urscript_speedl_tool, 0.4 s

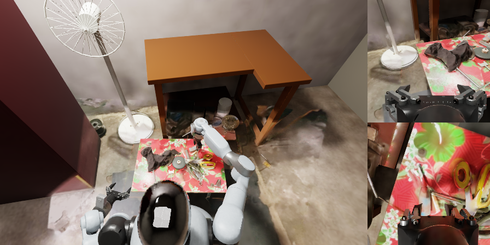R 91 1209 731, -5 100 8, 34 9 -94, 50. L -374 1147 423, 21 57 79, 96 2 -26, 102. Camera 1281, 0 78 63, 100 0 0

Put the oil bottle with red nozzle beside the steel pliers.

speedl(in_tool([-0.007, -0.034, 0.013, -0.04, 0.02, 0.11]), a=5) # right
rq_move(130) # right
speedl(in_tool([0.000, 0.000, 0.000, 0.00, 0.00, 0.00]), a=5) # left
rq_move(0) # left
